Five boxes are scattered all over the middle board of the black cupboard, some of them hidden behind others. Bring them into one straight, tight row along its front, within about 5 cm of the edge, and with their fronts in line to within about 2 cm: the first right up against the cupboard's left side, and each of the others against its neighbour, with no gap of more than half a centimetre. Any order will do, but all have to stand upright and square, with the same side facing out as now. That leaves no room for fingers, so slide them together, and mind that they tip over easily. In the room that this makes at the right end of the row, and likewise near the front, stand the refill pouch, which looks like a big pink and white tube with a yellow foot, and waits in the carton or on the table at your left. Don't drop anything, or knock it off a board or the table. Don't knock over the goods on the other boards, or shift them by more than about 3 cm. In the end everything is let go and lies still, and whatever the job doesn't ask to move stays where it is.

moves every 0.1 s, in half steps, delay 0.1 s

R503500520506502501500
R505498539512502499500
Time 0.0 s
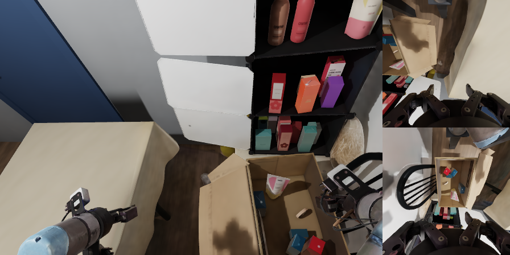C552 R566669308503588548400503501088 L408668309499586551400501496088

R510498575522504499500
R514496603530504500500
R516496639540506499500
R520494667549508498500
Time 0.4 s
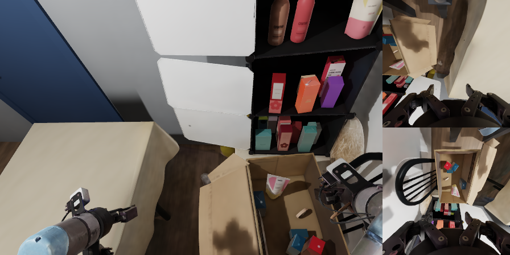C552 R568669317504583556400503503088 L408668309499586551400501496088

R521494688554510499500
R524492701559510498500
R522492705562510498500
R522492705562510498500
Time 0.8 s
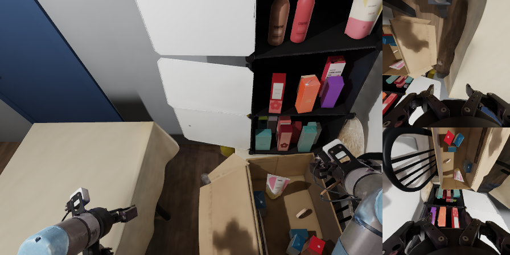C552 R571668340508568573400503508088 L408668309499586551400501496088

R520494689557510499500
R517494673552508498500
R513496641543508500500
R510498618536506500500
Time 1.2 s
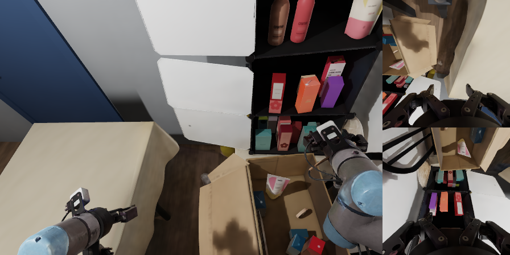C552 R574667363512549586401502512088 L408668309499586551400501496088

R507496588527504499500
R504496565520504500500
R503496540513502500500
R501498524507502500500
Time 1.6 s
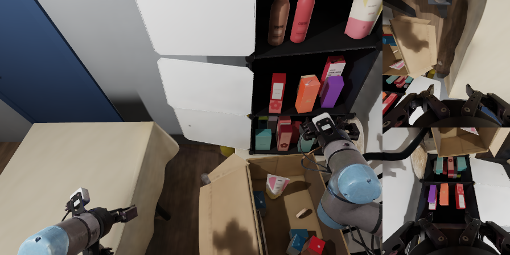C552 R575667373513539591401500514088 L408668309499586551400501496088

R503498513
R500498507
R501498504
hold
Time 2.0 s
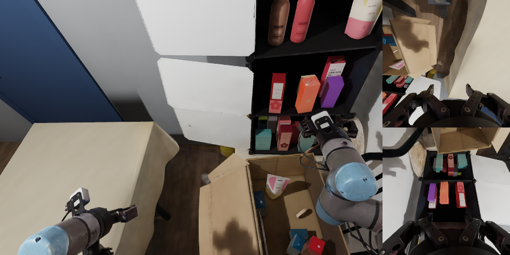C552 R575667375514538591401500515088 L408668309499586551400501496088

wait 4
R506512511497496500500
R511524524494494499500
R521546547490490500500
R532566564486488501500
R542588587478484501500
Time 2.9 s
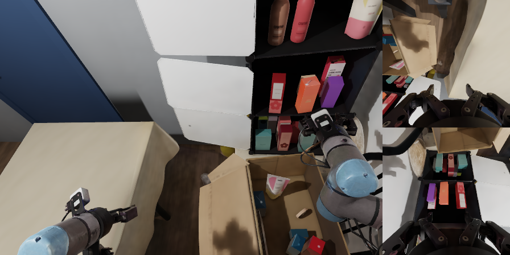C552 R576670379511540591401501512088 L408668309499586551400501496088

R551606605474482502500
R556618616471478502495
R560624623471478502495
R556618616471478502494
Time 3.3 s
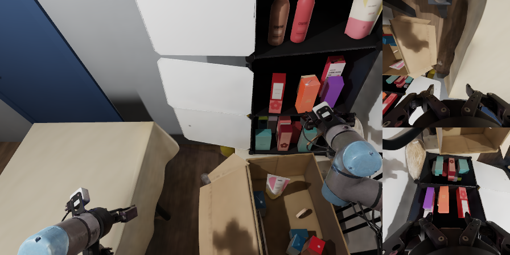C552 R582682392504550587400501504088 L408668309499586551400501496088

R553610608474480502490
R543592588478484501500
R536576573483486501500
R527556552487490500500
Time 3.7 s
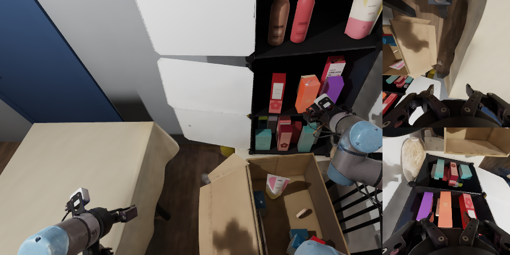C552 R588695404497558581400501496079 L408668309499586551400501496088

R521542540490492500500
R514528525493496500500
R509518515
R506510508
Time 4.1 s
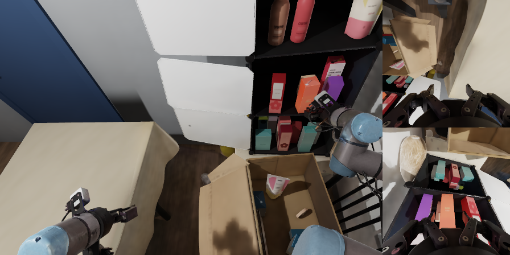C552 R590699409495561579400501493078 L408668309499586551400501496088

R504506502
R503504500
hold
hold
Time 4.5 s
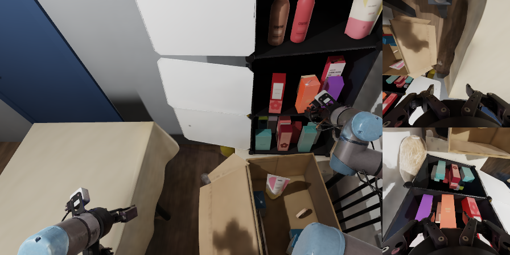C552 R591700409495562578400500493078 L408668309499586551400501496088

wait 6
R498516514
R496534528
R495556549
R490574566500502500500
R490582576
R491586583
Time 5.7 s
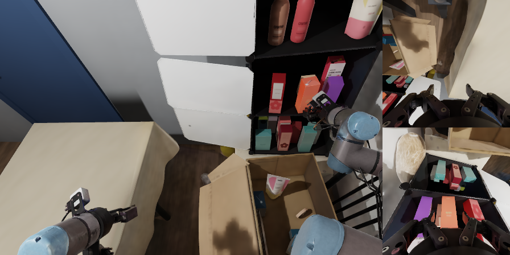C552 R591707415495562578400500494078 L408668309499586551400501496088

R491570580
R491554577
R493536566
R493522556
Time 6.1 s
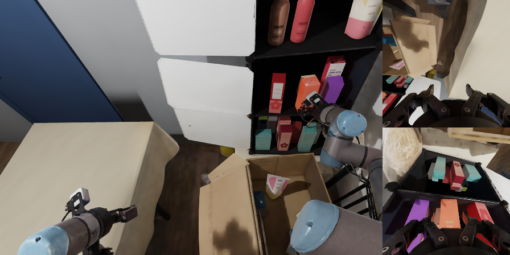C552 R590716424495562578400500494078 L408668309499586551400501496088

R494512538502500499463
R495506524500500500463
R496502511500500500463
R496500505
